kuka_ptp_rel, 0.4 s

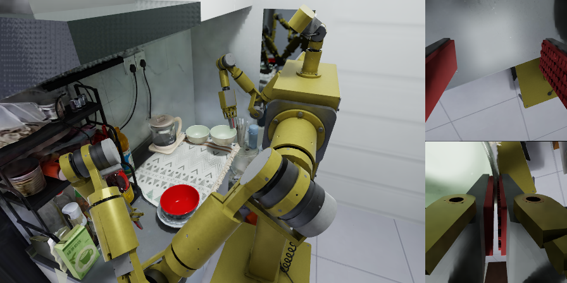R joints -59 79 -103 110 63 -140 -105, 333 -355 161, -32 31 -90, -41 -90 -16, 2. L joints -123 -58 112 -112 -62 119 -29, 414 431 169, -4 -22 -98, -25 -94 22, 59. Camera 9 740 830, 31 -76 -56, -93 -38 0

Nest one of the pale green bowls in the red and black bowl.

R: PTP_REL {A1 1.14, A2 2.72, A3 -7.59, A4 2.33, A5 2.02, A6 4.50, A7 11.62}
R: GRIP(0.0)
L: GRIP(59.7)
